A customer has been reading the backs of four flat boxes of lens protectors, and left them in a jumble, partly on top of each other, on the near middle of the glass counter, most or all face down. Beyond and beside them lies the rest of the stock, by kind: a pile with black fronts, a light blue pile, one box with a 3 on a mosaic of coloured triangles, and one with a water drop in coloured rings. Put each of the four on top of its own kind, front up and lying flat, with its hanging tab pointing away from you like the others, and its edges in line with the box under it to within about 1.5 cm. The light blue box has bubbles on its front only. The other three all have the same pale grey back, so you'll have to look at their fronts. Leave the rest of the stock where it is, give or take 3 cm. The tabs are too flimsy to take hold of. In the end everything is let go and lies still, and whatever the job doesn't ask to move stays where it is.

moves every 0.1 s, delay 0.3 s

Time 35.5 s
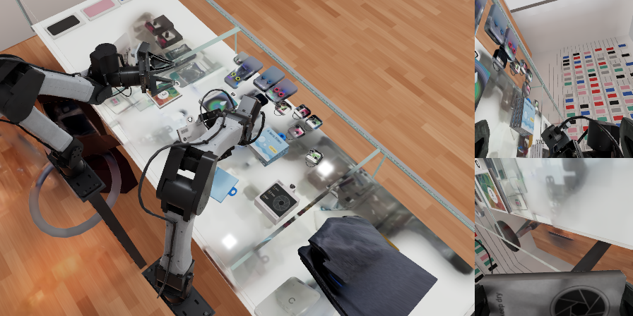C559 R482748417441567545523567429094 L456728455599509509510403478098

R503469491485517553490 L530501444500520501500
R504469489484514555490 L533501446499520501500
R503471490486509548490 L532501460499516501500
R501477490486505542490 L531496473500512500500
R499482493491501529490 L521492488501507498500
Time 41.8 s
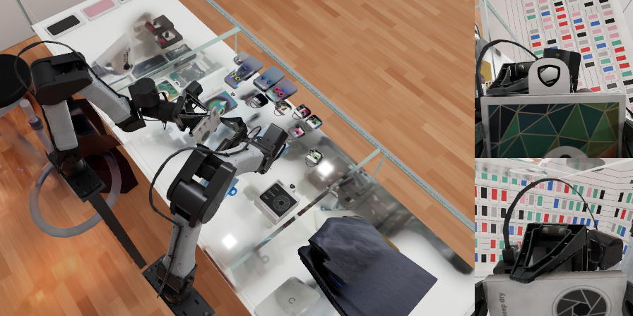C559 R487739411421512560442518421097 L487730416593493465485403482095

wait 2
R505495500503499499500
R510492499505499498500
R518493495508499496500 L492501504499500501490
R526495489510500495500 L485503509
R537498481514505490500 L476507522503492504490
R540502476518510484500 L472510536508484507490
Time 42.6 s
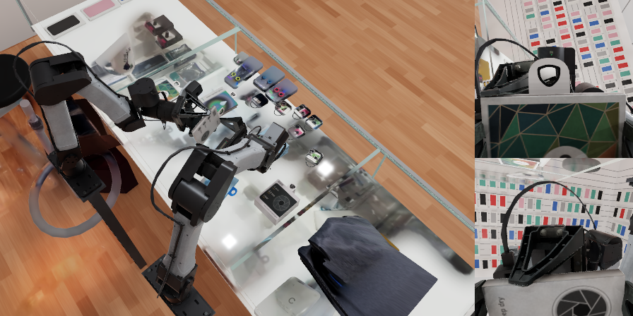C559 R487739410420515559442512419097 L486729415593492464485403483095

R543501473519512476500 L470511549517477511490
R542498470518514470500 L470512556525474514490
R539491473519514464500 L470514561532475517490
R533491476517513463500 L470514563536477520490
R526493479513512465500 L469515566539482526490
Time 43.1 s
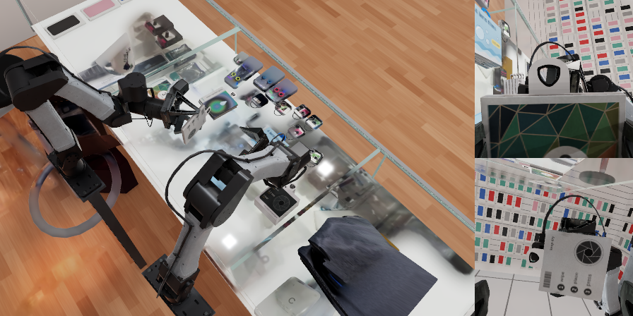C559 R504739401431519570437531429097 L475735422596508472503402480095

R524495482512513465500 L469509570542486529490
R523495483512514464500 L468506574542493533490
R522494483512515465500 L465510574541498537490
R521495483512515467500 L463514574536506541490
R520495484512516468500 L461522572531512545490
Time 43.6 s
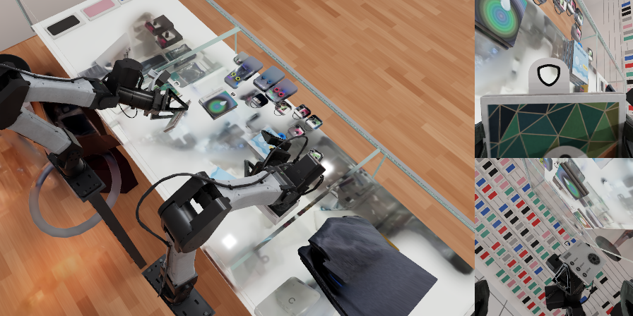C559 R521731394461529587462581456097 L459745439586552497546422458095

R514499486509514476500 L462528572526519545490
R510501488506511483500 L462531572521524545490
R504504491503507492500 L473532565517522536490
R501505493501504498500 L483531558514519526490
R498505494 L488519540511512517490
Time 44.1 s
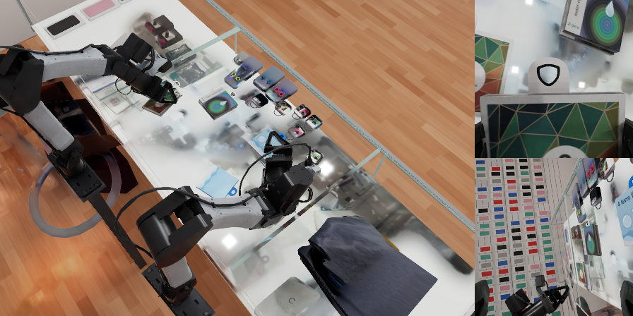C559 R530724390492521598504598480097 L445753459547588506569468435095

R497504494 L489509527508507511490
R496504494 L490501519507503507490
R496505495 L492500518506501505490
R496503496 L492501517505499505490
R498500498 L492501517504499505490
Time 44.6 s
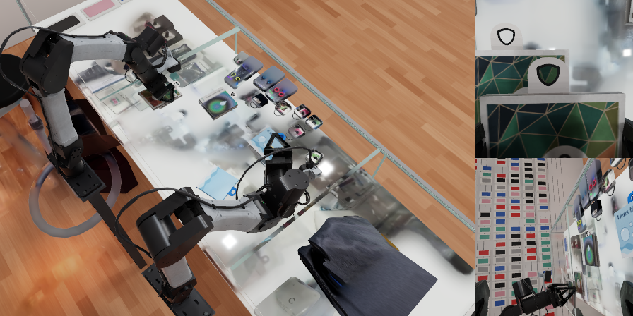C559 R531725389497519598508598481097 L443761471526596506559489420095

R499499498 L493502514503499504490
L495503508502499503490
L497502503
hold
hold
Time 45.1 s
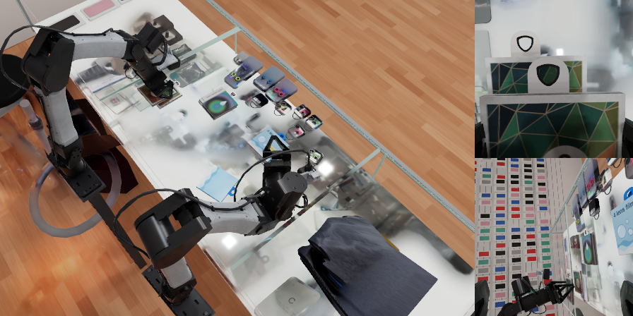C559 R531725387497519598507598481097 L441761475523597510559495419095

hold
L507502509502500497490
L512503517505500494490
L512506519505500494490
L510509515503500496490
L506512508
